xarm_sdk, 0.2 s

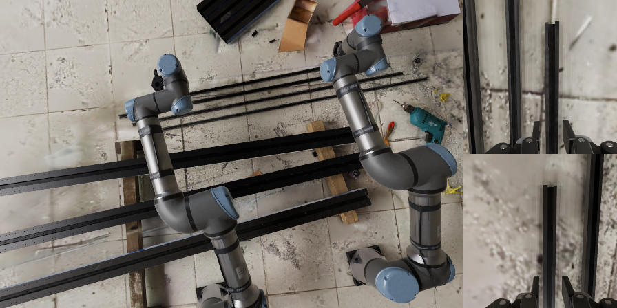R 881 -422 26, -1 0 -100, -100 2 1, 27. L 900 264 29, 0 -1 -100, 100 -3 0, 27. Camera 487 147 1198, 9 -2 -100, -23 -97 0
right.set_servo_cartesian([881.2, -421.7, 26.1, 179.6, 0.1, -91.3])
right.set_gripper_position(261)
left.set_servo_cartesian([900.2, 264.1, 29.0, 179.9, 0.4, 88.5])
left.set_gripper_position(263)

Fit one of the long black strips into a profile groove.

right.set_servo_cartesian([878.2, -433.9, 41.8, 179.9, 0.2, -91.4])
right.set_gripper_position(253)
left.set_servo_cartesian([897.7, 262.1, 42.5, 179.8, 0.3, 88.5])
left.set_gripper_position(257)
